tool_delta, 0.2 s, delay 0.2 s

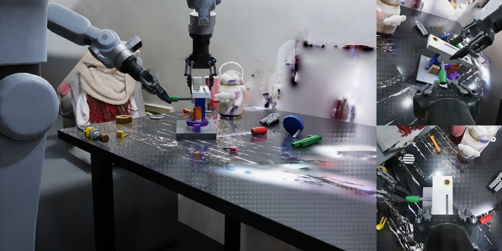R 37 178 1301, 0 97 25, 100 0 2, 54. L -63 207 1317, 73 59 -35, 1 -52 -85, 19. Camera 304, 0 22 98, 100 0 0

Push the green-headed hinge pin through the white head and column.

R500500500500500500459 L511500512500500500481
